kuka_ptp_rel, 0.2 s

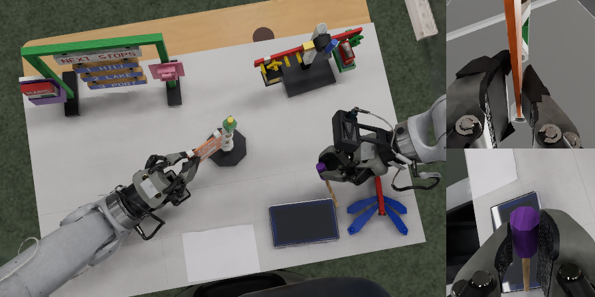R joints -11 -21 -16 -94 -8 -50 20, 324 -180 171, -8 83 -55, 86 -22 -45, 15. L joints 37 -51 15 -74 -139 5 -66, 388 55 204, 41 -87 27, 90 43 2, 3. Camera 225 27 1186, 17 -3 -99, -17 -98 0

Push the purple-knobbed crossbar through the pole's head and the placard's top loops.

R: PTP_REL {A1 -0.45, A2 0.45, A3 -0.02, A4 0.97, A5 3.31, A6 -0.74, A7 -0.03}
R: GRIP(0.0)
L: GRIP(0.0)
